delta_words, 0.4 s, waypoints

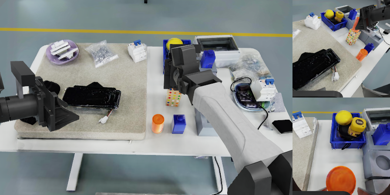R 120 541 435, 5 64 77, 100 -2 -4, 62. L -225 469 271, 71 48 52, 68 -24 -69, 74. Camera 687, 0 82 57, 100 0 0

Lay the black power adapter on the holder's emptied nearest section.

R right 9 up 65 near 62 tipaway 2 cw 8 tipleft 4 open 1 L right 0 open 1
